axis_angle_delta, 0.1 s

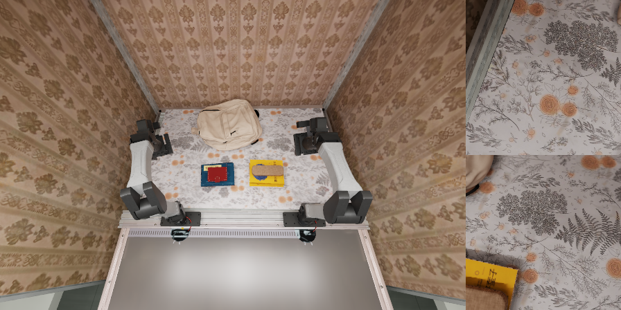R 285 -297 168, 49 9 -87, 15 -99 -2, 49. L 274 390 167, 41 14 -90, 32 -95 0, 73. Camera -171 4 956, 50 4 -87, 1 -100 -4

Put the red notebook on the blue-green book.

right position: 0.3 -0.4 1.7; rotation: 0.00 -0.70 0.71 7.9; gripper: 4.8
left rotation: 0.74 -0.17 -0.65 0.1; gripper: 7.3
